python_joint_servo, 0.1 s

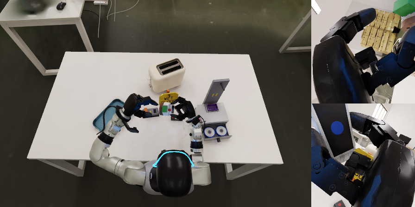R joints -18 -7 -3 -5 15 6 26, 312 -29 238, -15 98 16, 82 3 58, 46, tips 3 56 133, 1 112 128, -40 45 61. L joints -35 69 -16 -16 -30 -19 2, 261 66 332, 8 -89 -44, -32 39 -86, 55, tips -6 -53 133, -7 -117 135, -41 -42 56. Camera -120 48 1046, 50 1 -87, 1 -100 0
right.servo_j([-0.317, -0.118, -0.060, -0.094, 0.260, 0.099, 0.448])
right.gripper.move(0.046)
right.move_thumb(0.003, 0.056, 0.133)
right.move_index(0.001, 0.112, 0.128)
right.move_middle(-0.040, 0.045, 0.061)
left.servo_j([-0.602, 1.206, -0.279, -0.286, -0.519, -0.336, 0.032])
left.gripper.move(0.055)
left.move_thumb(-0.006, -0.053, 0.133)
left.move_index(-0.007, -0.117, 0.135)
left.move_middle(-0.041, -0.042, 0.056)

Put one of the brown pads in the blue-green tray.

right.servo_j([-0.318, -0.099, -0.039, -0.079, 0.249, 0.064, 0.450])
right.gripper.move(0.000)
right.move_index(0.001, 0.112, 0.129)
left.servo_j([-0.544, 1.159, -0.300, -0.240, -0.595, -0.285, 0.076])
left.gripper.move(0.065)
left.move_thumb(-0.006, -0.051, 0.133)
left.move_index(-0.007, -0.118, 0.135)
